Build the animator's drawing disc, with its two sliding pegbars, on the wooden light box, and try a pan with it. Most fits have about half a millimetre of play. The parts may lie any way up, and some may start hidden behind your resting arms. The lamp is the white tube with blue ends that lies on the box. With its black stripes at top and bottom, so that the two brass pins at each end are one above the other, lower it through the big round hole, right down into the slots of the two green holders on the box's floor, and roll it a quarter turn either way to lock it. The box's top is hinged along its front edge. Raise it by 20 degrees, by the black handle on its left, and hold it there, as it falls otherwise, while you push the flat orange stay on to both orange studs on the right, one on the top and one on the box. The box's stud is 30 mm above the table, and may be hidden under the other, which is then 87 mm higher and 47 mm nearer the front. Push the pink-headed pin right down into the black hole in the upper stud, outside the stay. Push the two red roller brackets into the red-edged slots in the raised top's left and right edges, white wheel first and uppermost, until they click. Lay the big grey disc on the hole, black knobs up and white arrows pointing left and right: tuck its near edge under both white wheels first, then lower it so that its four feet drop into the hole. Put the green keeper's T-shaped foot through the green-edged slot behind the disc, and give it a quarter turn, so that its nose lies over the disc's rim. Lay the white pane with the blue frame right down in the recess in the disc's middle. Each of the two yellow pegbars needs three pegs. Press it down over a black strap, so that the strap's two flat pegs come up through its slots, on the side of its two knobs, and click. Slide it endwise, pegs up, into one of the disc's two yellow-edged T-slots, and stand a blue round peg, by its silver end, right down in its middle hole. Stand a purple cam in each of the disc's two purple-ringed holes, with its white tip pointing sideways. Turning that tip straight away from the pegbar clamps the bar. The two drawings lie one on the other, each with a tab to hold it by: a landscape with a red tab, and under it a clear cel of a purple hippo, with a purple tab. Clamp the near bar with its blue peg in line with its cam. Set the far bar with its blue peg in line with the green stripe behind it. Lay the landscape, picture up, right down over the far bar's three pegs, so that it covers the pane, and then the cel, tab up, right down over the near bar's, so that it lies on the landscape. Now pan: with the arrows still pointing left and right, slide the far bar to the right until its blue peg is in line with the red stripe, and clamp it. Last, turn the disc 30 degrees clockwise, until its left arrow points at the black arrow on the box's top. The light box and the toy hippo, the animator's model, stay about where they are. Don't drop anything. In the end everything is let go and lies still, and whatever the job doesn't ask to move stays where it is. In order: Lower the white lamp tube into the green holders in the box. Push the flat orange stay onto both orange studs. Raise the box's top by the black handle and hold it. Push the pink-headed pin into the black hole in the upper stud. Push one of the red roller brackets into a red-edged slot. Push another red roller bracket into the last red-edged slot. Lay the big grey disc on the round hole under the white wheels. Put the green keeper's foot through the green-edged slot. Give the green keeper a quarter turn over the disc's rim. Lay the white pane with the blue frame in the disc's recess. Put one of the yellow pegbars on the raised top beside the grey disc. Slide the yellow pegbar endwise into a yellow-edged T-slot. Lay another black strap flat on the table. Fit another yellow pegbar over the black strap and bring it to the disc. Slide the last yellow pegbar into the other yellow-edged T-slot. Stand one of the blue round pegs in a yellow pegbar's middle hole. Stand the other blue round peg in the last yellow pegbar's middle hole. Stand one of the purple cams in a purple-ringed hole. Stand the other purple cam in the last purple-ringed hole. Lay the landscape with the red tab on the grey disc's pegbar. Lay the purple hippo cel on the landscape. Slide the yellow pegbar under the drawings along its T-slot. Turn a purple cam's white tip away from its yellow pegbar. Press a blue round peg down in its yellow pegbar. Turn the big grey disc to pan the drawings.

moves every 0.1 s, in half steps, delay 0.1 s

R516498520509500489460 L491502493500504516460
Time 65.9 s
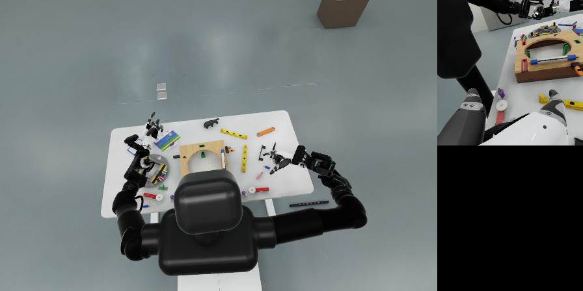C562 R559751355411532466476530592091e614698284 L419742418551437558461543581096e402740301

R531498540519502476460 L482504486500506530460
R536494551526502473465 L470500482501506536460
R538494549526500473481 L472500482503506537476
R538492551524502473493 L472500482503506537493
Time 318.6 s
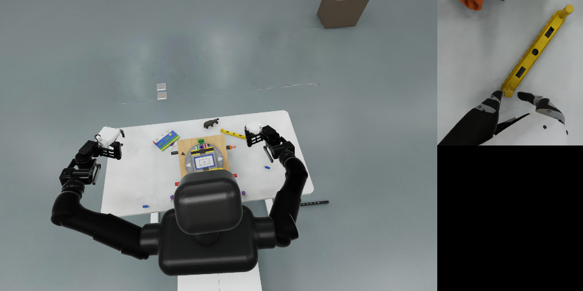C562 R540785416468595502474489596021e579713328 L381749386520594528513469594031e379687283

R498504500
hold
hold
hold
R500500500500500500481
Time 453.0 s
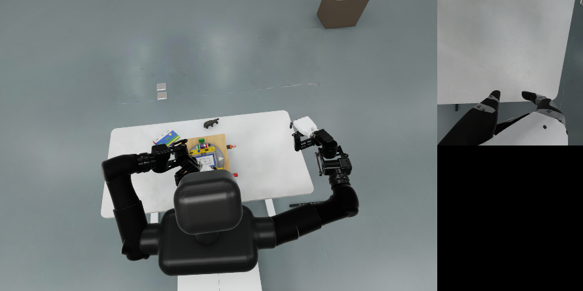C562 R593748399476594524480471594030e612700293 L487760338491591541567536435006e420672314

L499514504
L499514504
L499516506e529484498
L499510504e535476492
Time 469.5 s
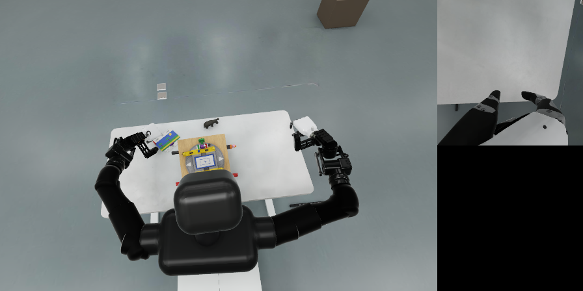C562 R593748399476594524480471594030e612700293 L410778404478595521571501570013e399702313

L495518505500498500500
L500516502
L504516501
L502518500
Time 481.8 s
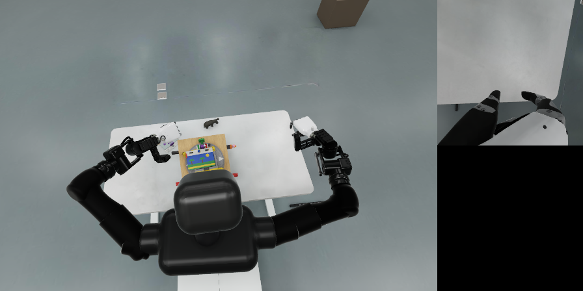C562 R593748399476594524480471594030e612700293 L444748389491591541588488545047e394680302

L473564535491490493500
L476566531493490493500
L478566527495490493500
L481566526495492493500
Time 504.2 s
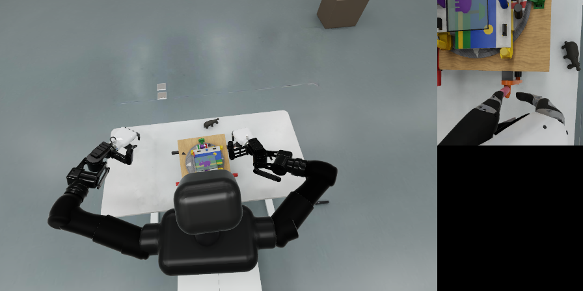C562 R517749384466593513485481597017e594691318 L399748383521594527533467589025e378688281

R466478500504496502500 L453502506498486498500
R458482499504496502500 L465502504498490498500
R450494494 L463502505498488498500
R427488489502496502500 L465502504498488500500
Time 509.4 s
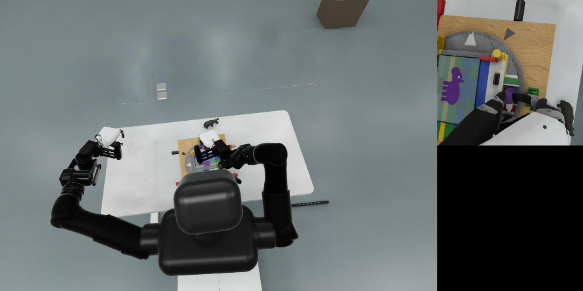C562 R478753380463593506469482593007e546669326 L381748386519594528512469594026e378689282

R502500502501476490497
R502500502501476490497e523508507
R502500502503474490497e525510507
R505502505501476492497
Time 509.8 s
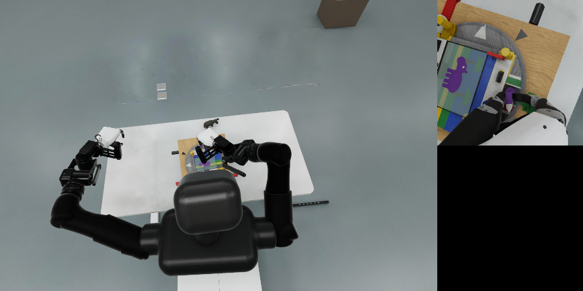C562 R477753379469595501450483585007e549669326 L381748386519594528512469594026e378689282

R503502504501476492497
R503500504501476490497
R504500502501476490497
R502500502503476490497
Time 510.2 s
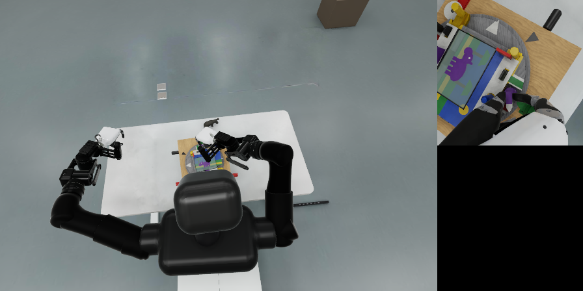C562 R477754379475597496434486574007e551670327 L381748386519594528512469594026e378689282

R501502504503476490497
R501502504501476490497e503512506
R501502504501478490497e503514508
R503502504501478492497
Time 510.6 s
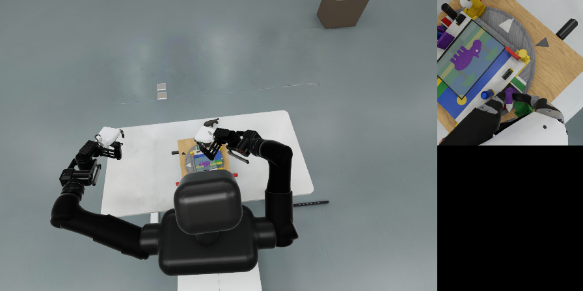C562 R477754379483598493421490560007e551672328 L381748386519594528512469594026e378689282

R504502502503476490497
R502502502503476490497
R501502504501476490497
R501504504501476490497
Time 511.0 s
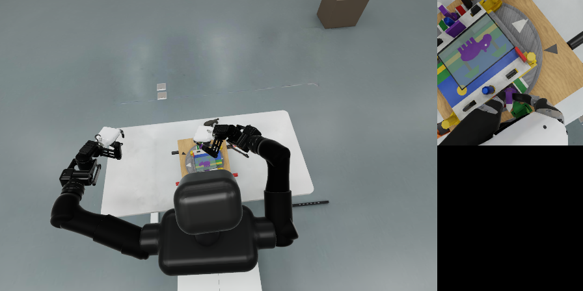C562 R478754378490599492411494545007e550674329 L381748386519594528512469594026e378689282

R501504504503478490497
R502504502503488492497e501516508
R501502504e507512505
R503502504
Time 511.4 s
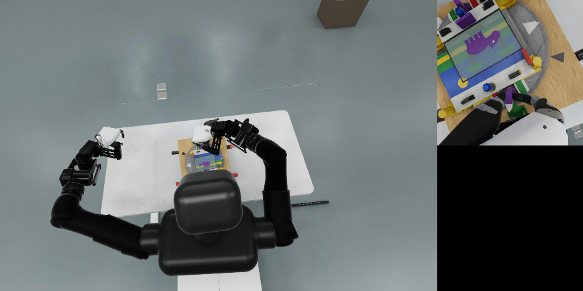C562 R477754378496600492405499533007e548676330 L381748386519594528512469594026e378689282

R503502504
R503502504
R504502502
R504500502
hold
R502500502500500500524
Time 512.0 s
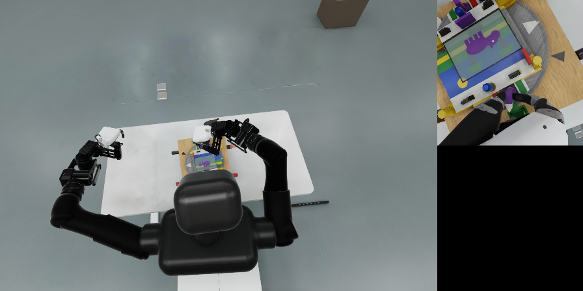C562 R478754378496600492406499533007e549677330 L381748386519594528512469594026e378689282

R502500502500500500524
R500500500500500500514
R499502496498500500505
R499500496
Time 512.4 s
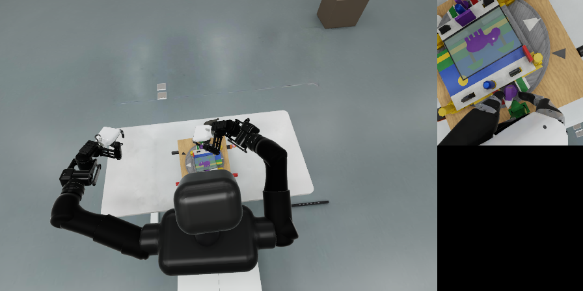C562 R478754379497600493406499534021e549677330 L381748386519594528512469594026e378689282

R496500498
hold
hold
hold
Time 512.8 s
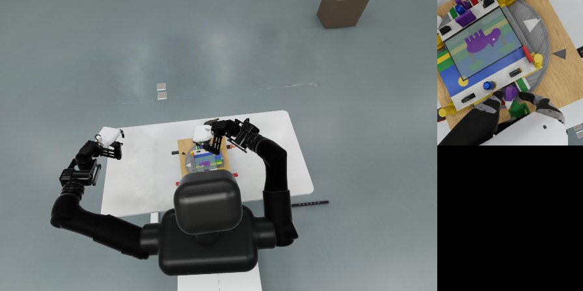C562 R478754379497600492406499534022e549677330 L381748386519594528512469594026e378689282

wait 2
R501484494
R504468488
R506458489508500501500
R505458491514500500500
R505472495525498497500e527468481
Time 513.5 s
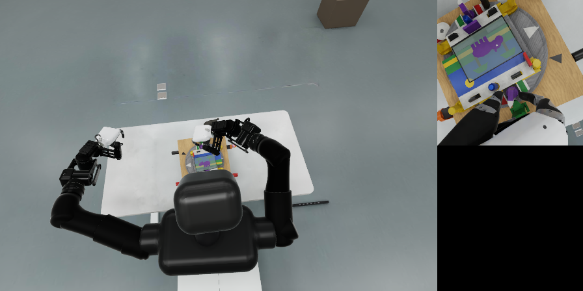C562 R478749376497600494406499534022e551672328 L381748386519594528512469594026e378689282

R504484501535498496500e522472483
R506494499535498496500
R502492498535496496500
R500494498525498497500
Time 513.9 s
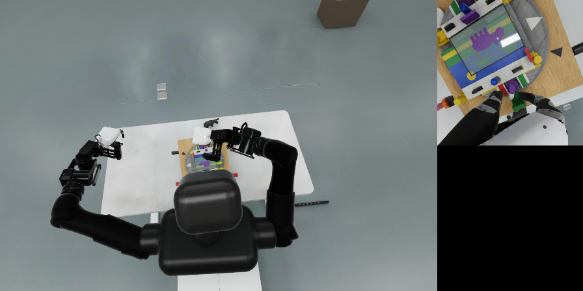C562 R479747376499598518405494532022e554667325 L381748386519594528512469594026e378689282

R500498500516498498500
R500502502514498500500
R500504500514498500500
R500508500508498499500
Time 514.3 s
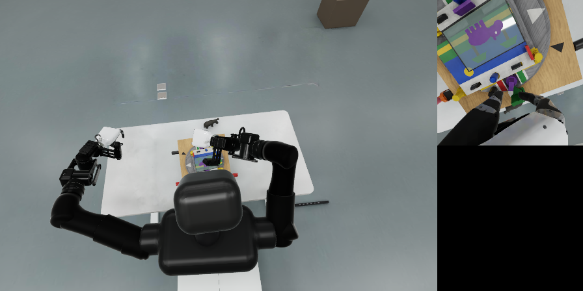C562 R479748376500595530405491530022e553665323 L381748386519594528512469594026e378689282

R498510502
R499512504
R499512506
R499512506
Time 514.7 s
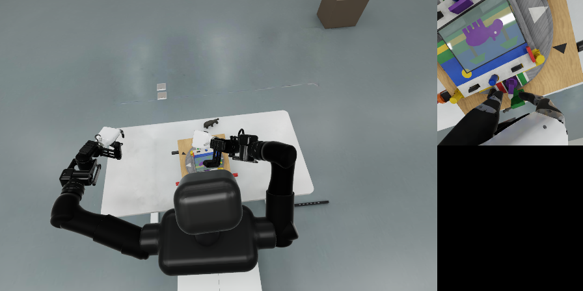C562 R479750377500595532405490529022e552666324 L381748386519594528512469594026e378689282

R499512506
R501510504
R502506502
hold
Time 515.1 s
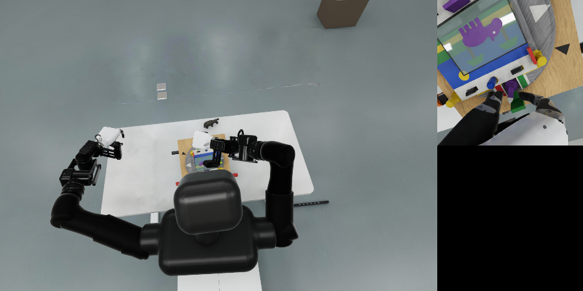C562 R479752377500595532405490529022e551667325 L381748386519594528512469594026e378689282

hold
hold
R498502502500506500500
R498506502500510502500
R496510498499510504500
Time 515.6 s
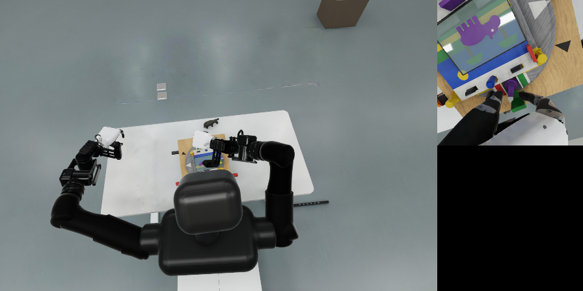C562 R479752378501594533406490532022e551667325 L381748386519594528512469594026e378689282

R496514498499512504500
R498512498498506502500
R499508496
R500504500
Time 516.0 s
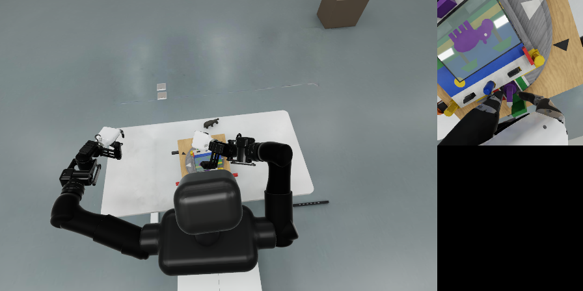C562 R478754378500595532408488537022e550668326 L381748386519594528512469594026e378689282

R500504500
Re507508505
Re507508505
R504502502
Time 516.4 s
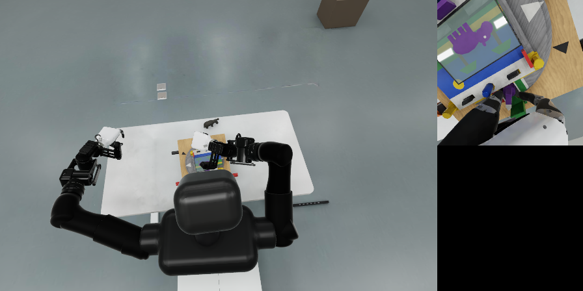C562 R478754378500595532408488536022e550669326 L381748386519594528512469594026e378689282

R504500502
hold
hold
R500500502500500500475
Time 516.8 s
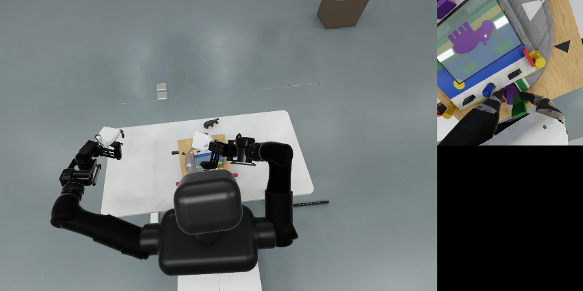C562 R478755378500595532408488537022e551670326 L381748386519594528512469594026e378689282

R500500500500500500475
hold
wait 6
R500500500501490496496
R500500502501480492496
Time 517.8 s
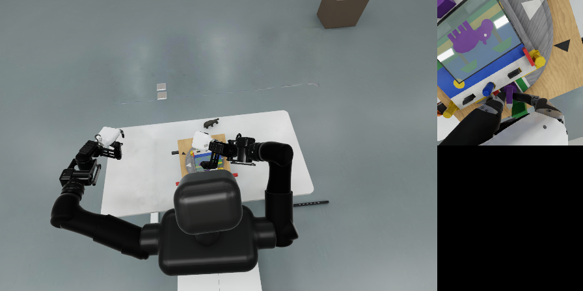C562 R478754378500595532407488535007e551670326 L381748386519594528512469594026e378689282

R500500502501476492496
R499500504501476492496
R499500504501476492496
R499500504503476492496
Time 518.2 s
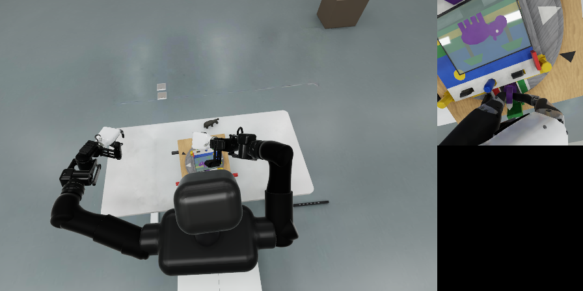C562 R478755378501594533402494518007e551670327 L381748386519594528512469594026e378689282

R500500502503478492496
R500500502501478492496e505514509
R500500502501476492496e505518509
R501502504501478492496
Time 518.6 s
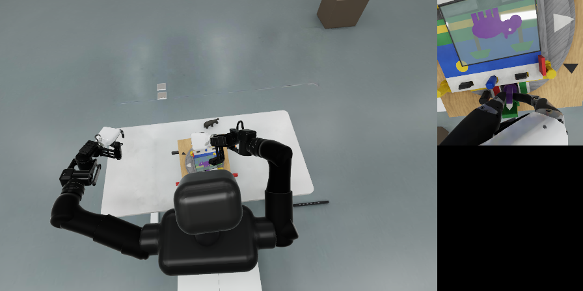C562 R478754378500594534400500501007e551672328 L381748386519594528512469594026e378689282

R502502502501476490496
R500502502501476490496
R500502502501486496496
hold
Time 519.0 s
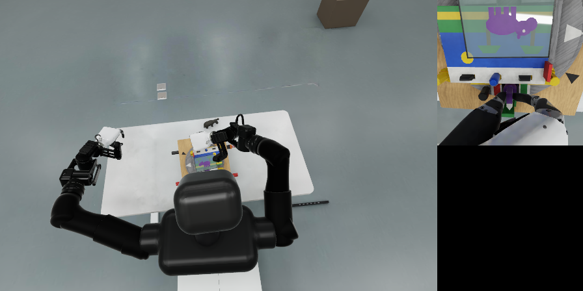C562 R479755378500594535401506485007e550674329 L381748386519594528512469594026e378689282

hold
hold
hold
R500500502502500500524
R500500500502500500524
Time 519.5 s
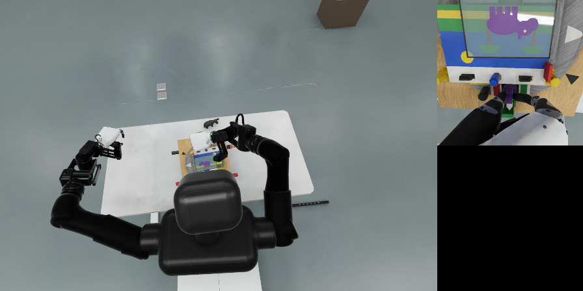C562 R479755378500594535402506484009e550675329 L381748386519594528512469594026e378689282

R500500500500500500514
hold
hold
hold
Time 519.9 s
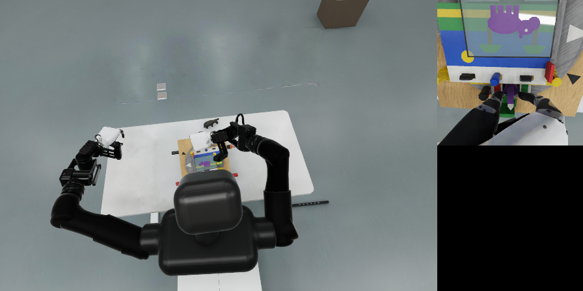C562 R479755378500593536402506484021e550674329 L381748386519594528512469594026e378689282

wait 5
R501480494
R504462486
R513466465494506497500
R519480444489508494500
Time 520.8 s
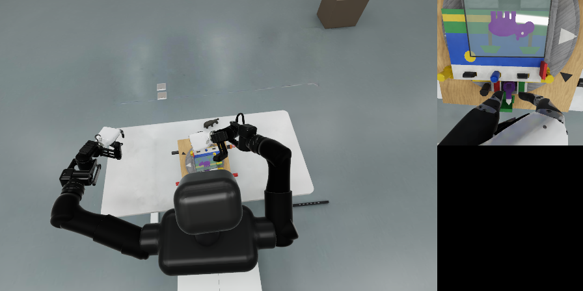C562 R479751375500594534401506484022e551672328 L381748386519594528512469594026e378689282

R513488463492504497500
R513498465492506497500
R517512446487510494500
R519516434485510494500
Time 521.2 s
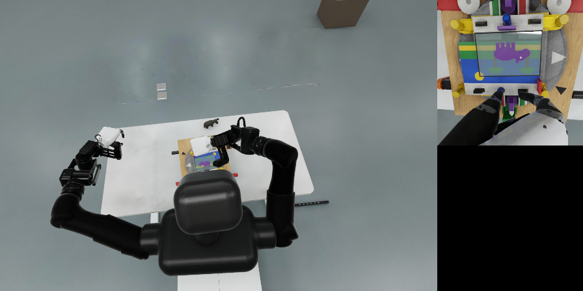C562 R481750365504596526401508488022e554666324 L381748386519594528512469594026e378689282

R513508461490506497500e519496496
R513508461490506497500e520500499
R521518448485510494500
R518518442485510494500
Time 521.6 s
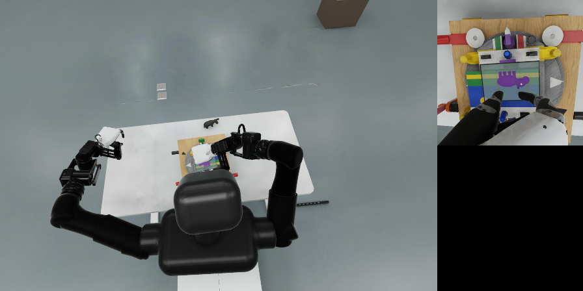C562 R484753354509598517401510493022e557665323 L381748386519594528512469594026e378689282

R510506469492506497500
R509506477494504497500
R509510475492504497500
R508512473492504497500
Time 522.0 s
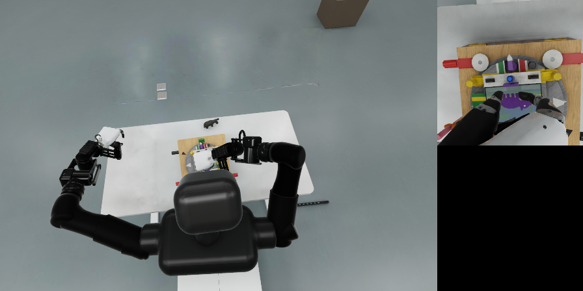C562 R486755346512599509401512496022e558664322 L381748386519594528512469594026e378689282

R507508481494504497500
R505510493
R501512504
R501516506e505516511
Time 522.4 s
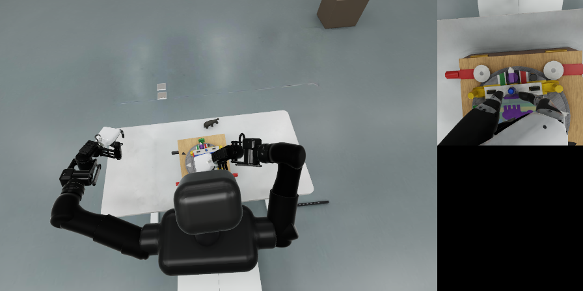C562 R486757343513599506401513497022e558664322 L381748386519594528512469594026e378689282

R501516506e505516511
R503514506
R503512506
R501512506
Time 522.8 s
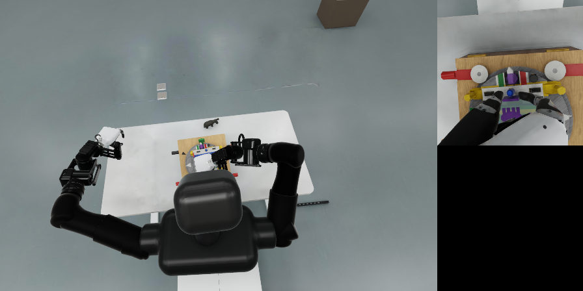C562 R486760344513599505401513497022e558666324 L381748386519594528512469594026e378689282

R501510504
R504506502
R504502502
hold
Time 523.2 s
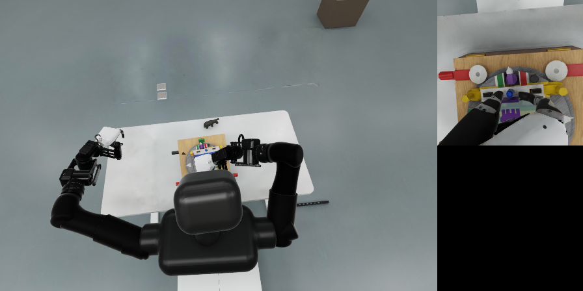C562 R486761344513599505401514497022e558667325 L381748386519594528512469594026e378689282

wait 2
R501506504
R501510504
R500510502
R499510504
R499510506
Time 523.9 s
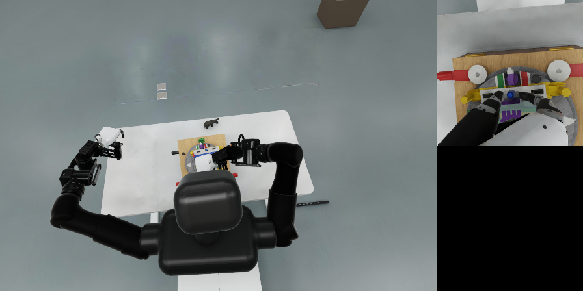C562 R487762345513599505401514498022e558668325 L381748386519594528512469594026e378689282

R499510504
R500508502
R500506502
R498506502
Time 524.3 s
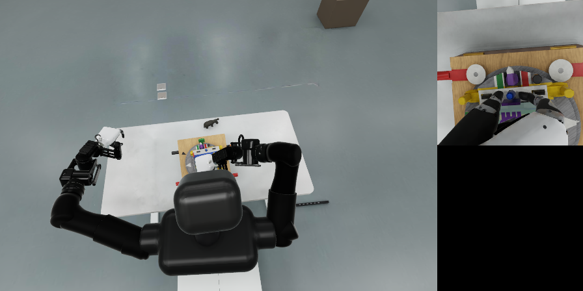C562 R487764346513599505401514498022e557669326 L381748386519594528512469594026e378689282

R498506502
hold
hold
hold
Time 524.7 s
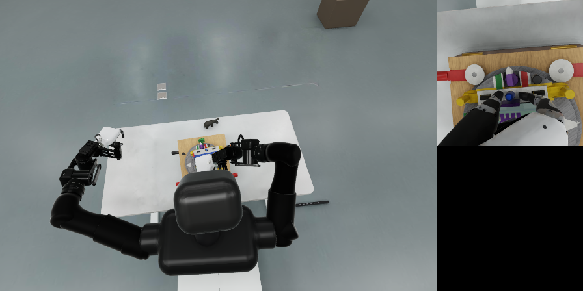C562 R487765346513599505401514498022e557670326 L381748386519594528512469594026e378689282

hold
R500500500500500500475
R500500500500500500475
R500500500500500500494
R502500500500500500494
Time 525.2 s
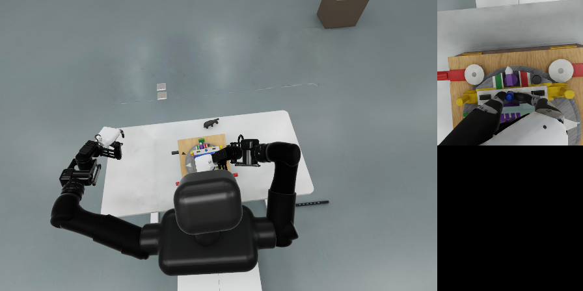C562 R487765346513599505401514498010e557670326 L381748386519594528512469594026e378689282

R502500500500500500494
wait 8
R498500502496502498494
R498500502491502495494
R498500502487502492494
R496500503485502492494
R496500501493500495494
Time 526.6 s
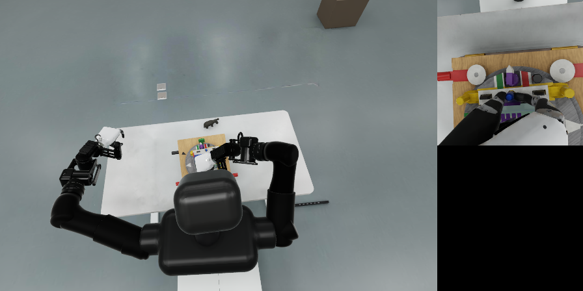C562 R487765346517598498402517498010e555670327 L381748386519594528512469594026e378689282

hold
hold
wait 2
R496500499
R494500499
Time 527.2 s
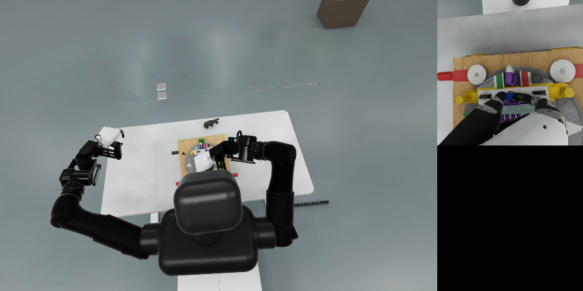C562 R486765346519598497402519497010e554671327 L381748386519594528512469594026e378689282

R496500499
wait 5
R496498499
R496498499
R496498498
R496498498
R496498499
